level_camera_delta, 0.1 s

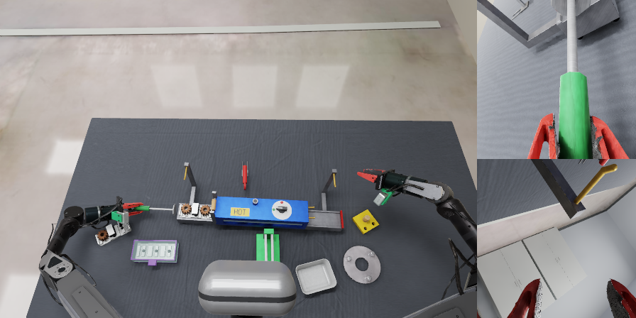R 404 974 475, -67 51 54, -74 -52 -43, 42. L -422 1181 427, 84 45 30, -5 62 -78, 18. Camera 1261, -2 88 48, 100 2 0

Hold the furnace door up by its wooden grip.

R472487515496505514501 L500500500500500500482
